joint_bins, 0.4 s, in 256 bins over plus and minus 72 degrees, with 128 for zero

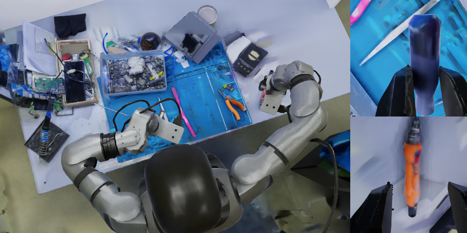R joints -76 -79 108 33 -31 -47 17, 233 -350 62, 7 -5 -100, 57 82 0, 43. L joints -73 44 -75 -35 15 54 -77, 214 23 103, 4 -17 -98, -77 62 -14, 20. Camera 42 24 1045, 19 -6 -98, -29 -96 0

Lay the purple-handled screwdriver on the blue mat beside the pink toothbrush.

128 128 128 128 128 128 128 140 119 104 121 156 127 98 133 24
